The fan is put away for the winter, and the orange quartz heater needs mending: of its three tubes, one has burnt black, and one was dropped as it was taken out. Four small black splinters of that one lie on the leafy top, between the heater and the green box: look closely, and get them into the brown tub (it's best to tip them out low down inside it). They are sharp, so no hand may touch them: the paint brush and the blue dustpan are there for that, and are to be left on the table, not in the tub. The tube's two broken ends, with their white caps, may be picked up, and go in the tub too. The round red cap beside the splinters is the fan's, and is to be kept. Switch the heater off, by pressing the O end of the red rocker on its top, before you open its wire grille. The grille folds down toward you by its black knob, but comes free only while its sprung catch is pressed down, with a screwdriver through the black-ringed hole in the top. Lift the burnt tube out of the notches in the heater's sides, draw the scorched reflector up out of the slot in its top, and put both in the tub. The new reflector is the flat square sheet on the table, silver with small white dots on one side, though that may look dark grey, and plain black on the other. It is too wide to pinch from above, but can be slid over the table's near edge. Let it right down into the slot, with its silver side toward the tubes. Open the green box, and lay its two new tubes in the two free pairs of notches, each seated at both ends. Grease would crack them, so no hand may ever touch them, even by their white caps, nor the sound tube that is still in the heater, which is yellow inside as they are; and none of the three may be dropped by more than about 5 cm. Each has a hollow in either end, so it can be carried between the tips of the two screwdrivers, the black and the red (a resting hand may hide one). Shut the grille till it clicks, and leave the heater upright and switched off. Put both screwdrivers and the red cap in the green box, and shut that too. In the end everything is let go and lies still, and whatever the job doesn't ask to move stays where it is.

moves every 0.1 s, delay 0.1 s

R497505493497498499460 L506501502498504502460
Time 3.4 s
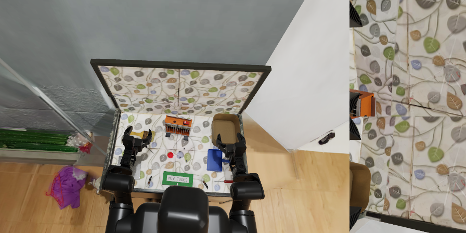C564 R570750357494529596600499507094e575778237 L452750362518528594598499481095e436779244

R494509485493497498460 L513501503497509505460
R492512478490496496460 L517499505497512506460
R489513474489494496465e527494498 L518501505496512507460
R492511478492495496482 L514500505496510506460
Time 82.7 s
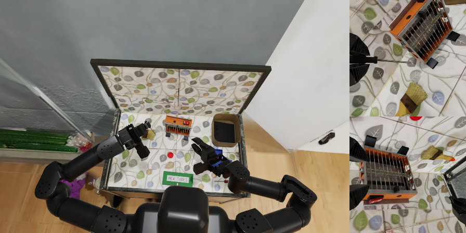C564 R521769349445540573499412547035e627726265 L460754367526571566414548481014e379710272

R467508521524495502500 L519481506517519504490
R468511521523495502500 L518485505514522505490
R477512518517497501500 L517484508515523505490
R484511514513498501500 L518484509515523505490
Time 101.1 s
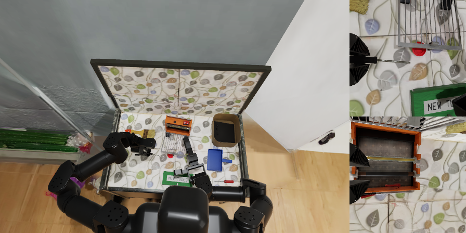C564 R513780358472494596499400494021e599758272 L459791333533594494483500401014e383723275

R493498511 L508498478
R492499511e491504502 L510497471
R490497513e489504503 L512496464
R494500508 L508497477
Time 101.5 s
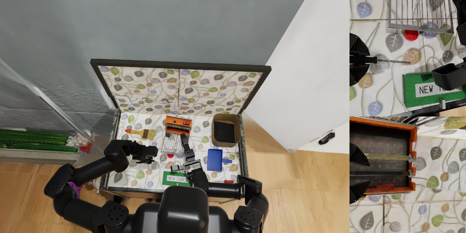C564 R509780363472494596499400493021e595759274 L462790322533594494483500401014e381722271

R497500503 L508497477
L510497470
L512496464
L508497477
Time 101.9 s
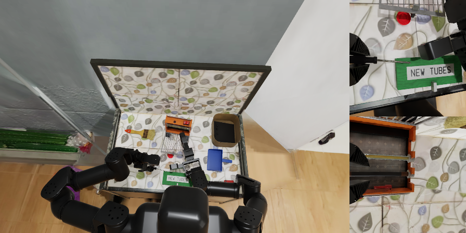C564 R508780364472494596499400493021e593760275 L466789311533594494483500401014e379721268

L508501477498498500490
L511504471498495500490
L512503472498497500490
L511506475496492501490e510524508
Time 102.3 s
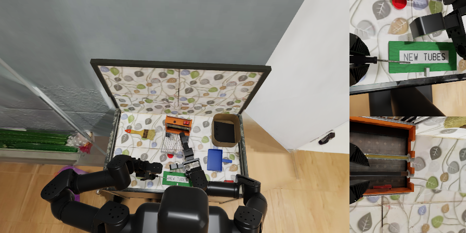C564 R508780364472494596499400494021e593760275 L469789300533594494487498401014e380723268

L511509477494486502490e518538511
L510506483495491500490
L508505489496493500490
L506508487496491501490
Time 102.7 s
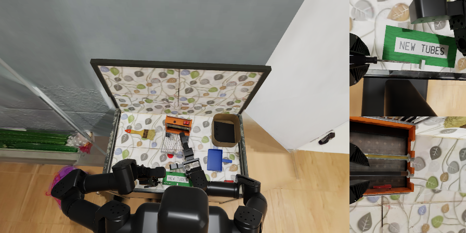C564 R508780364472494596499400494021e593760275 L472792292532594492502491400014e384732271

L507506491497490501490
L505504494497491501490
L504503496498495500490
Re500503495 L503503497499496500490
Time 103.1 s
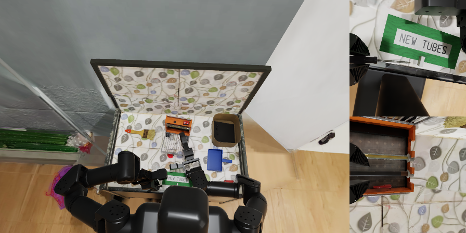C564 R508780364472494596499400494021e593760275 L474795288532594491513487402014e386732275

Re500503495 L503503494498496500490e499492505
R501502499 L504504493497496500490e498488506
L500504496498496502490
L501504495498496501490
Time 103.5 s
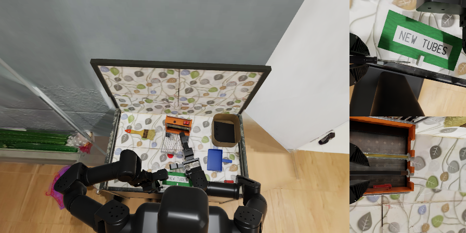C564 R508779364472494596499400493021e593761274 L475796286532594491519484403014e386730277

L503503496498497500490
L502502496e498492503
L501501498e498492503
hold
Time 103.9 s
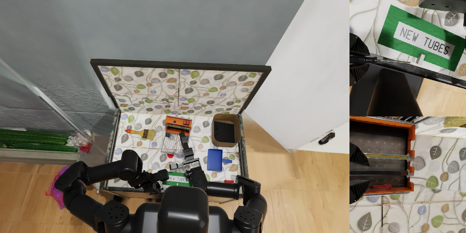C564 R508779364472494596499400493021e593761274 L476797284532594490522482404014e386729277

hold
hold
R502499509
R503498518
R505496522
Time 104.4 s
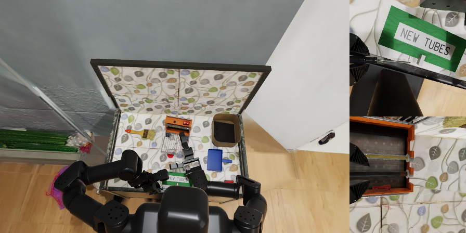C564 R508780366471494596500400494021e593760274 L475797284532594490522483404014e386728278

R505496519
R504498516
R503498515
R503498515
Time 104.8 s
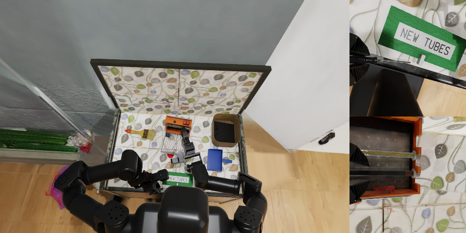C564 R510779373472494596499400494021e593759276 L475797284532594490522482404014e386728278

R502497514
R501497509501500500479
R500498503501500500479
R499499501500500500487
